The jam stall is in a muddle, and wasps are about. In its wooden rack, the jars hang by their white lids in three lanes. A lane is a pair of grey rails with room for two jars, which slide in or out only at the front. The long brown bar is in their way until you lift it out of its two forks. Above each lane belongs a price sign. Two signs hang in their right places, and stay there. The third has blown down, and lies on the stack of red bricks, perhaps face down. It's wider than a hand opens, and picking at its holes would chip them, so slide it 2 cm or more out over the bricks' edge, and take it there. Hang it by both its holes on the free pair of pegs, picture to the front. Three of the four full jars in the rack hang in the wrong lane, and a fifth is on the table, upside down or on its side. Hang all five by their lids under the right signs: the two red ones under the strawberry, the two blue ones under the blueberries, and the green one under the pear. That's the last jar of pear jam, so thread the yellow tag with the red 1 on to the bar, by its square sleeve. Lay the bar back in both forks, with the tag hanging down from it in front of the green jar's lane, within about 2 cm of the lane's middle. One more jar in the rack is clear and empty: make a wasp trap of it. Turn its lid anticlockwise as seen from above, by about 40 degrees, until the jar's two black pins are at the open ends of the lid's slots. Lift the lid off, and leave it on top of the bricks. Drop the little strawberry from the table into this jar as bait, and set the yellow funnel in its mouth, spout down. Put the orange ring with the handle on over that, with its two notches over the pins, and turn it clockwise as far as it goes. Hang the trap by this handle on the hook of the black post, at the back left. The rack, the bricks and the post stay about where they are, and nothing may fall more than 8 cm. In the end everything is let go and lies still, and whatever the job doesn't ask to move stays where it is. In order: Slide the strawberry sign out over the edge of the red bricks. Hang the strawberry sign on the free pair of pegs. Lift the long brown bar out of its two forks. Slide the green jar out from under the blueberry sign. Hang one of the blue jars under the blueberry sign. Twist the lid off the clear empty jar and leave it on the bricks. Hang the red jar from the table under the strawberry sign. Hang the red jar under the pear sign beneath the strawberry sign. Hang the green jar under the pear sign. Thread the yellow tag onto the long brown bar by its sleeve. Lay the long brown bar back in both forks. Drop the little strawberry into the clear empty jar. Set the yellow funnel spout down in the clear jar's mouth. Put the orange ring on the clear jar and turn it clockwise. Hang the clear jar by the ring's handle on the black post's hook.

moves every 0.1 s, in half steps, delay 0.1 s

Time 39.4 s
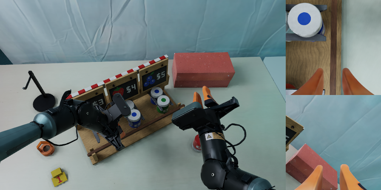C553 R537621345500504600571429503023 L480665333537590522551501414026

hold
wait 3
L508516505
L515530509
L515528509
